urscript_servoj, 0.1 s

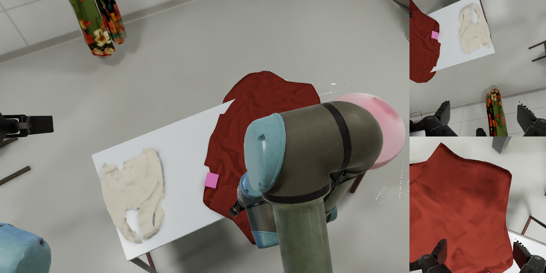R joints 101 -38 135 -194 -94 -29, 384 -107 144, 12 -4 -99, -64 76 -10, 87. L joints 72 -126 112 -104 -83 -16, 377 351 772, 47 -2 -88, 1 100 -2, 88. Camera 74 52 1335, 42 -3 -91, -6 -100 0
servoj([1.7662, -0.6621, 2.3541, -3.3845, -1.6411, -0.5017]) # right
rq_move(1) # right
servoj([1.2502, -2.1964, 1.9492, -1.8077, -1.4511, -0.2723]) # left
rq_move(0) # left

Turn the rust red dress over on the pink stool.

servoj([1.8573, -0.5167, 2.3908, -3.5364, -1.6781, -0.4819]) # right
